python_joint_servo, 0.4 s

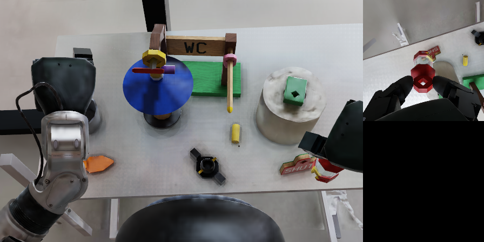R joints -53 -116 66 -26 -29 -28 -25, 227 -204 201, 25 -7 -97, 28 96 0, 28, tips -14 68 131, -15 104 129, -50 44 61. L joints -25 46 -24 -29 83 40 -41, 340 194 209, 42 4 -91, 90 -17 41, 25, tips 27 69 121, 30 101 126, 53 42 46. Camera -8 5 766, 46 3 -89, 1 -100 -3
right.servo_j([-0.919, -2.031, 1.159, -0.446, -0.514, -0.493, -0.441])
right.gripper.move(0.028)
right.move_thumb(-0.014, 0.068, 0.131)
right.move_index(-0.015, 0.104, 0.129)
right.move_middle(-0.050, 0.044, 0.061)
left.servo_j([-0.433, 0.795, -0.427, -0.509, 1.445, 0.693, -0.710])
left.gripper.move(0.025)
left.move_thumb(0.027, 0.069, 0.121)
left.move_index(0.030, 0.101, 0.126)
left.move_middle(0.053, 0.042, 0.046)

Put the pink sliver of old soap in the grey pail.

right.gripper.move(0.000)
right.move_index(-0.015, 0.105, 0.129)
left.servo_j([-0.558, 0.661, -0.581, -0.572, 1.651, 0.687, -0.781])
left.gripper.move(0.036)
left.move_thumb(0.027, 0.068, 0.121)
left.move_index(0.030, 0.102, 0.127)
